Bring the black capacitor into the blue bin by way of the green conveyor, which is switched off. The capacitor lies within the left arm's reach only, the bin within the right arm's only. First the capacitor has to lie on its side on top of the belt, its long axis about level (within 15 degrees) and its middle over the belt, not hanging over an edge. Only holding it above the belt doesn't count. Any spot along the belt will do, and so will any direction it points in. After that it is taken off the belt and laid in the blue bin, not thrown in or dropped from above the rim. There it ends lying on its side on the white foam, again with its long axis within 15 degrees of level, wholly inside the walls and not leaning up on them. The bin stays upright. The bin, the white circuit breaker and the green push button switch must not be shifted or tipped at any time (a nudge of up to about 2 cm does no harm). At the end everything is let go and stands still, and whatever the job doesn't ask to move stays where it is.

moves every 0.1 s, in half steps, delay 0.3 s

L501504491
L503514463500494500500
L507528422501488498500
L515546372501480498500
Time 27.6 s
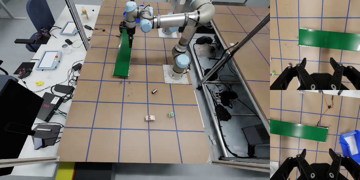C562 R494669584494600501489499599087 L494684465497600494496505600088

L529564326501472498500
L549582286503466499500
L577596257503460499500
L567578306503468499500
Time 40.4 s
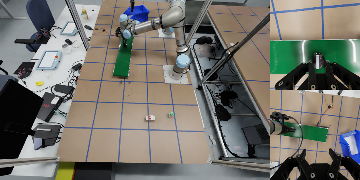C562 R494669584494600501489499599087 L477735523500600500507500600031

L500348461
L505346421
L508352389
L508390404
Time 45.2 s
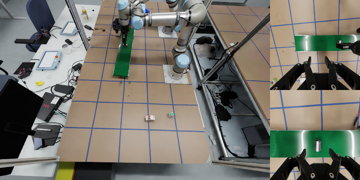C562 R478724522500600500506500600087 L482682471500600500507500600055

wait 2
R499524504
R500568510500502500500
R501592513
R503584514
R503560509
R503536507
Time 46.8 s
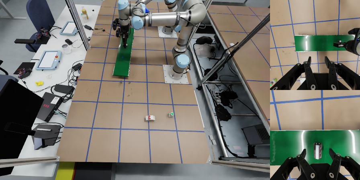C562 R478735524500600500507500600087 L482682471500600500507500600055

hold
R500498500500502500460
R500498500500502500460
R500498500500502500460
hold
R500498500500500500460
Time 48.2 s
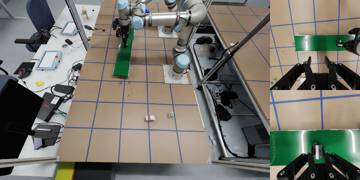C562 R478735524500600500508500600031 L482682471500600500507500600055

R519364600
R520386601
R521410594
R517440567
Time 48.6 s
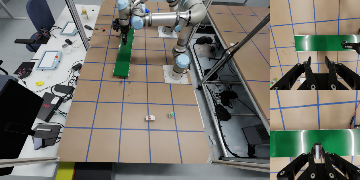C562 R479720528500600500508500600031 L482682471500600500507500600055

R511464544
R507482524
R504492512
R503498507
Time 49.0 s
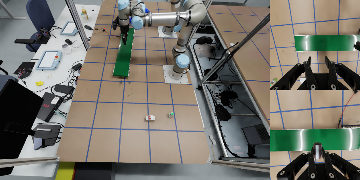C562 R481708539500600500508500600031 L482682471500600500507500600055

hold
hold
hold
hold
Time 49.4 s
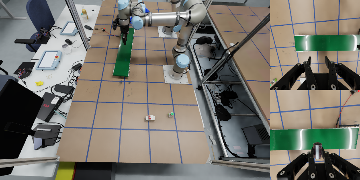C562 R481707541500600500508500600031 L482682471500600500507500600055

hold
R498500503
R490502522500498500490
R478502553500494500490
R467504591500492500490
R456502632500488500490
R449504671500486500490
R447504706500484500490
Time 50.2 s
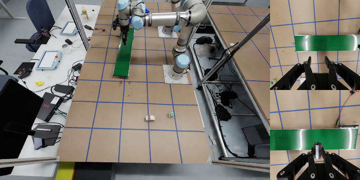C562 R481707544501600500507500600031 L482682471500600500507500600055

R450506740500480500490
R460506768499478502490
R474504712499484502490
R485504727499482502490
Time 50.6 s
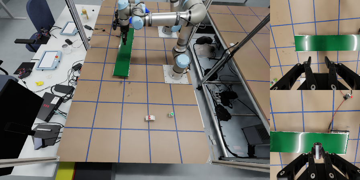C562 R475708563501600500501500600031 L482682471500600500507500600055

R498506744500480500490
R514508774500478500490
R516506722500482500490
R533506736500480500490
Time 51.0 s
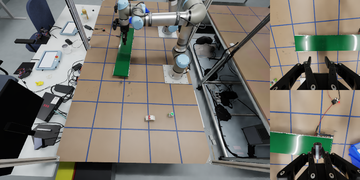C562 R471708591500600500493500600031 L482682471500600500507500600055

R550508745500480500490
R571508764500476500490
R561508712500482500490
R576508712500480500490
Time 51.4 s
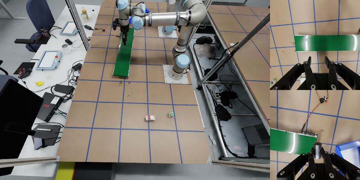C562 R472709621501600500485500599031 L482682471500600500507500600055

R590508709500480500490
R607510716502478501490
R620510715502478501490
R627510703502478501490
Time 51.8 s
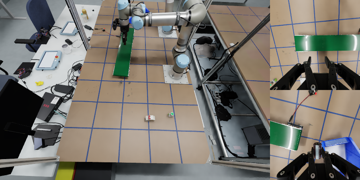C562 R480710649501600500476501597031 L482682471500600500507500600055

R626508681500480500490
R619508656500482500490
R606506628500486500490
R588506599500488500490
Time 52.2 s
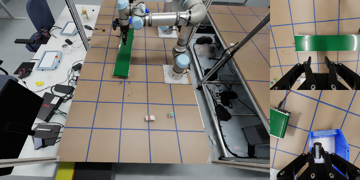C562 R493712674500600500468500595031 L482682471500600500507500600055

R565504571500492500490
R543502544
R524502526
R513500513
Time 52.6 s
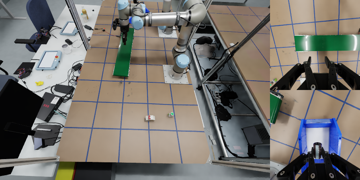C562 R506712691500600500461500592031 L482682471500600500507500600055

R505500506
R502500504
hold
hold
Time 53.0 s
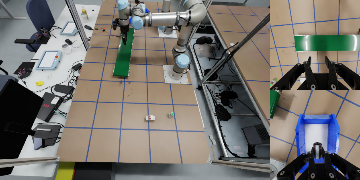C562 R510713695500600500460500592031 L482682471500600500507500600055

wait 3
R499520502
R493570507
R490634510
R493690510500502500490
R498710503
R502686497500504500490
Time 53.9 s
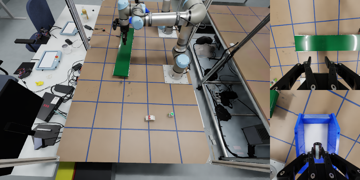C562 R510715696500600500460500592031 L482682471500600500507500600055

R505634493
R505584493
R503546495
R502522497
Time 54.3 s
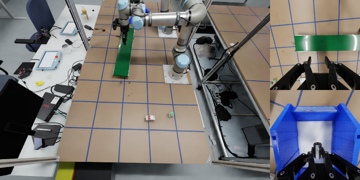C562 R510738697500600500461500592031 L482682471500600500507500600055

R501510498
hold
R500494500
R500492500
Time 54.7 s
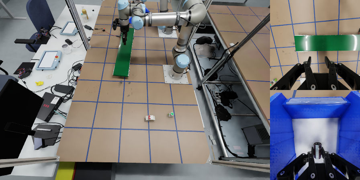C562 R510746696500600500462500592031 L482682471500600500507500600055

R500492500
R499492502
R496492502
R499494502
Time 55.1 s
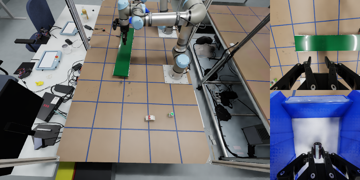C562 R510747696500600500462500592031 L482682471500600500507500600055

hold
hold
hold
hold
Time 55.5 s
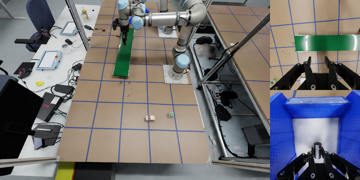C562 R510746696500600500462500592031 L482682471500600500507500600055

R500502500500500500520
R500502500500500500520
R500468500500500500520
R501434498500500500520
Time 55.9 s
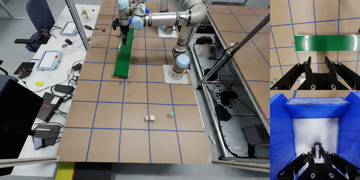C562 R510745696500600500461500592031 L482682471500600500507500600055

R501386498498500499519
R500348500
R500322500
R500356500
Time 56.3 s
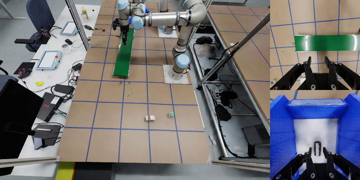C562 R510742696500600500461500592049 L482682471500600500507500600055

R500348500
R500366500
R500372500
R500406500
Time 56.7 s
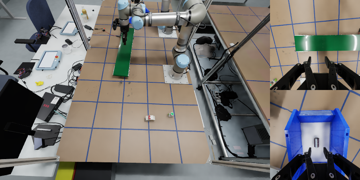C562 R510724696500600500461501592051 L482682471500600500507500600055

R500436500
R502464501
R502480501
R502490501
